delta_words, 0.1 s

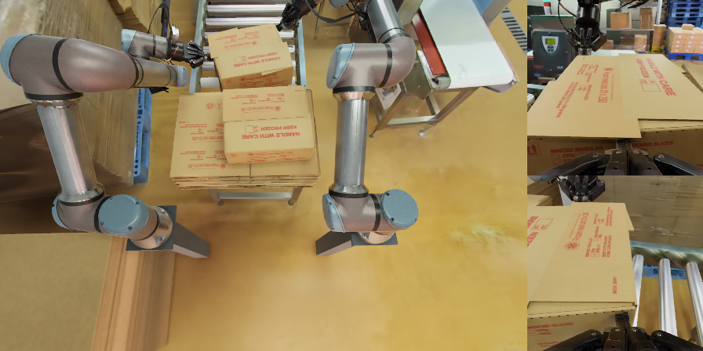R 67 830 1006, -71 69 -13, -19 -1 98, 0. L -221 841 848, 88 44 18, 20 2 -98, 0. Camera 1822, 0 93 36, 100 0 0

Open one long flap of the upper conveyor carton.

R right 2 up 1 away 1 tipaway 0 close 1 L left 2 up 20 away 3 tipaway 0 close 1
